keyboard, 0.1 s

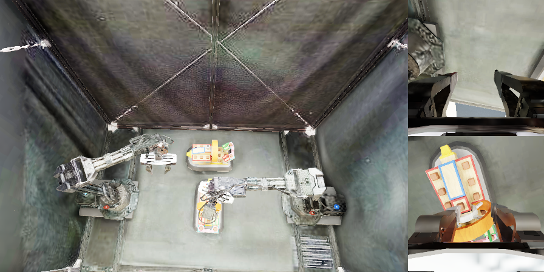R 52 1039 211, 2 100 -1, 93 -2 -36, 45. L -213 1024 317, -14 96 -26, 99 16 4, 52. Camera 1228, 0 90 44, 100 0 0

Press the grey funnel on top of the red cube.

R> d4 r2 e2 L> d5 f3 w12 k2
